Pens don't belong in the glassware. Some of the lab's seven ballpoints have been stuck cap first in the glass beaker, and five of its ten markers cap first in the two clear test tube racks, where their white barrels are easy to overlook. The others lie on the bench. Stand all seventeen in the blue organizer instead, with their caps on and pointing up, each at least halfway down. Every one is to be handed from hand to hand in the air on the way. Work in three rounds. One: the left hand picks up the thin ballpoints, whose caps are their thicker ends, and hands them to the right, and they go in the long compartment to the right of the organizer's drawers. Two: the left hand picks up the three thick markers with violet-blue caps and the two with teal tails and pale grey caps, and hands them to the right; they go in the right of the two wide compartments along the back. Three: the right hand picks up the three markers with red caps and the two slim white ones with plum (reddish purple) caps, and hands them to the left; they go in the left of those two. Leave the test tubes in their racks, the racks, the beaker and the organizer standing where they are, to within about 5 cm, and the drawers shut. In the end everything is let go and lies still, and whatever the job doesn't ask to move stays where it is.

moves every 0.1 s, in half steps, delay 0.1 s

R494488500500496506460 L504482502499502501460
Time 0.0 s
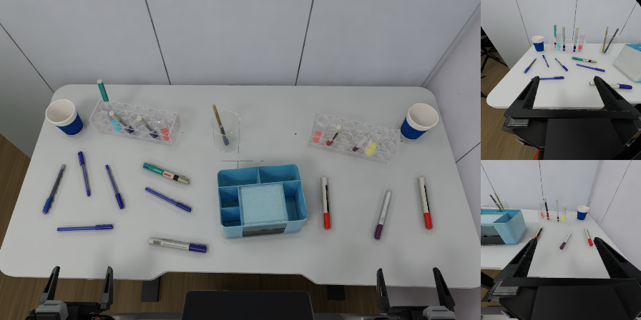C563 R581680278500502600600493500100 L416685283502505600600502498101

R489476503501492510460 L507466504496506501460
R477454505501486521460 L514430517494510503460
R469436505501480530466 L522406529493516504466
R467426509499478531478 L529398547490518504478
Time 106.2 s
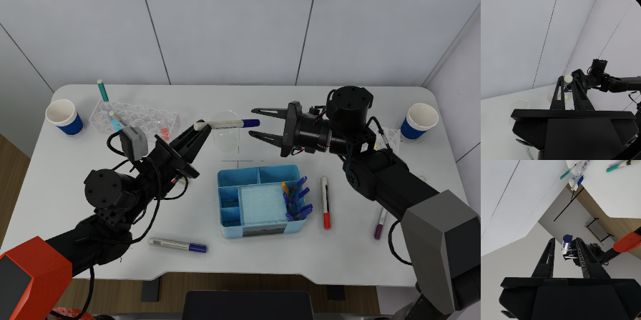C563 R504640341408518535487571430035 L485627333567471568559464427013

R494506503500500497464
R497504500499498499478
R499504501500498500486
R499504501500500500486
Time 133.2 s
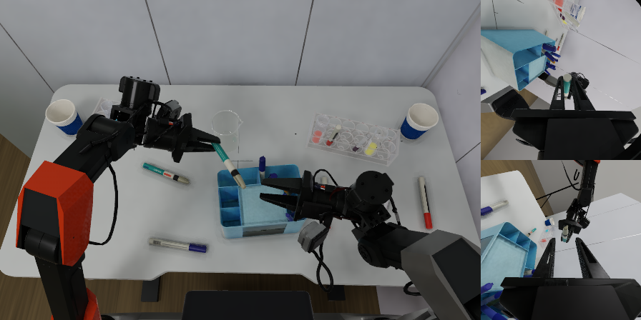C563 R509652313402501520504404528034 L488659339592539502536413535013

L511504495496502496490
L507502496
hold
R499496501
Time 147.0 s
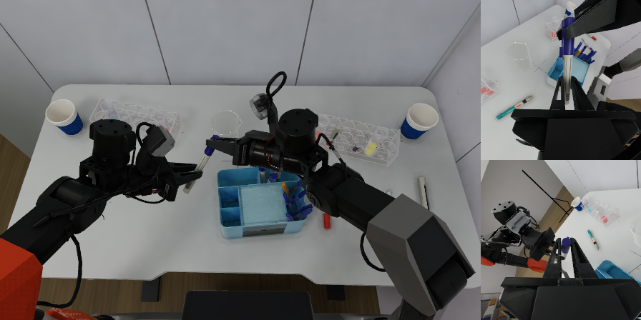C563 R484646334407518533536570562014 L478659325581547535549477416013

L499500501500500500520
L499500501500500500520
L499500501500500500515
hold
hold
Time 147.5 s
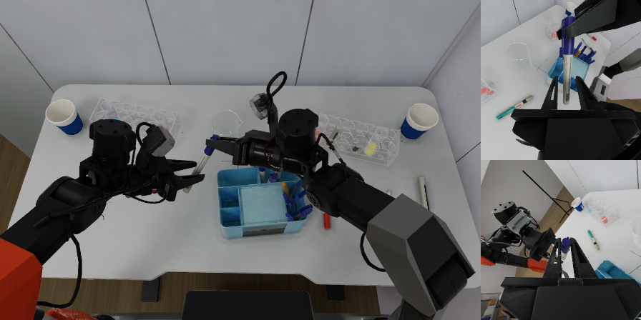C563 R484646334407518533535570562014 L478659325581547535549477416031

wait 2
L485492493
L471482487
R506500503501498499490 L453492497502508514500
R513500505503498494490 L447506509505516526500
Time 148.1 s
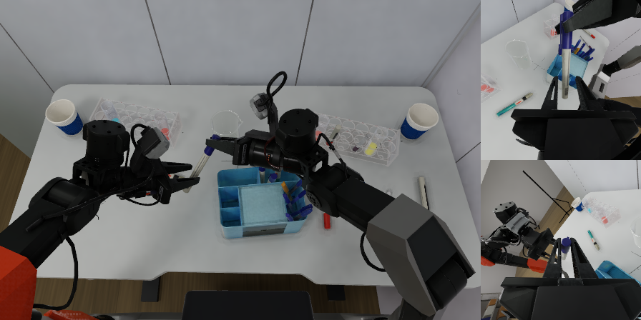C563 R484646334407518533535570562014 L474658323581549532547478415031

R529496511507496490490 L458524523501518530500
R541488514512492489490 L470534529499518531500
R558480520516490488490 L477538531501518533507
R567480521519488485490 L477538531501520533507
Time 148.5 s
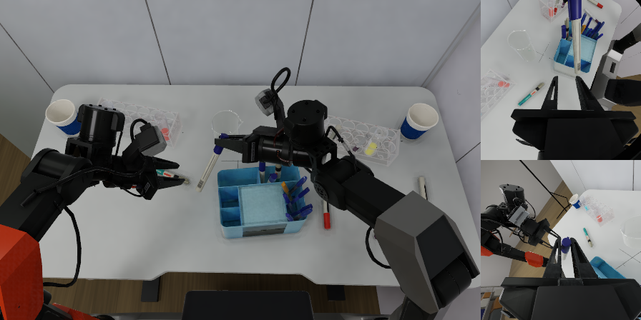C563 R489646335407523528537564568014 L467663325573564522537490408033

R573480524519490482490 L478538529501520533500
R573480524519490482490 L477538531502520531500
R572480523519488482490 L480538528502520531500
R570484524519490482490 L480538528501520533500
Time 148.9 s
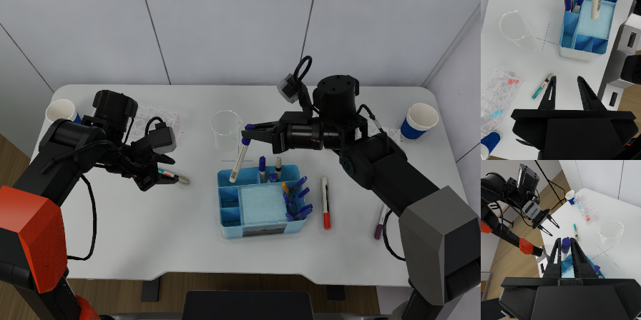C563 R503643338408532523536548580014 L462670330559579514523499403038

R570490524516490482490 L481540526501522533500
R570490521516488482490 L484540526502522531500
R569500523516488482490 L484540526502522531500
R565514521517488481490 L482538525503524533500
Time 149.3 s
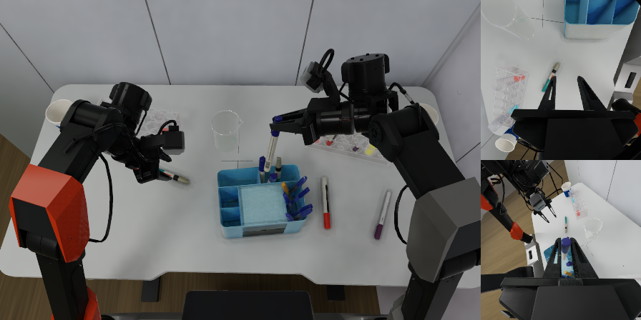C563 R516642341411542519534532588014 L457678335541591508508505400038

R543540517513492485490 L482538525503524533500
R525558509510494490490 L482540525501522533500
R511554500503496494490 L482540525501522533500
R504536496 L484540526503524533500
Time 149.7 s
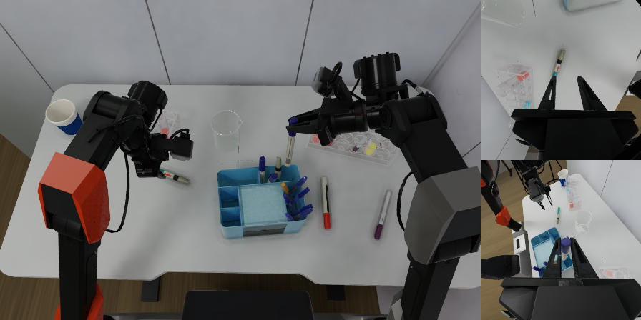C563 R524650344414548517530522593014 L453686340519598505490507401038

R504514499 L484540524503524533500
R503504497 L487536521502520528500
L493524513501512518500
L493520513501512516500
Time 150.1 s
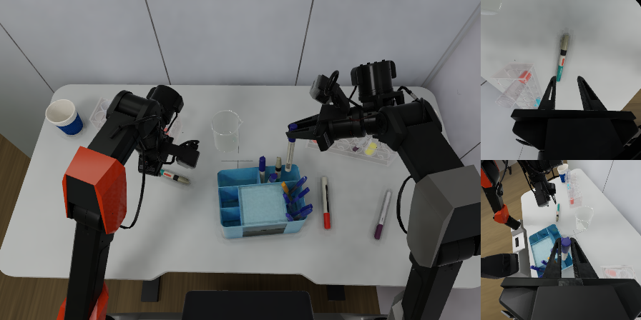C563 R524653344414549517530522593014 L449693345499600505474505403038

L490516512502512517500
L494518511501510516500
L496518510501510513500
L496512507501508510500
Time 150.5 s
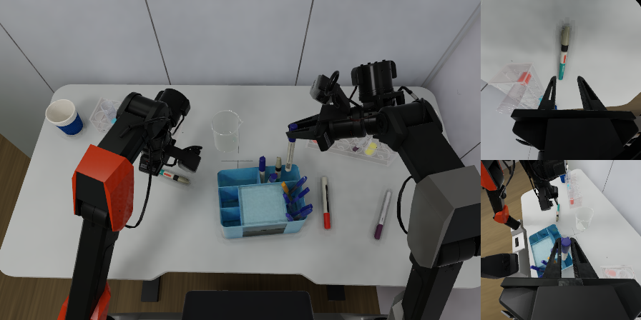C563 R524653344414548517530522593014 L447696347489599507467503406038

L494510506500506508500
L496512507500506511500
L496516507500508511500
L498512504500506508500
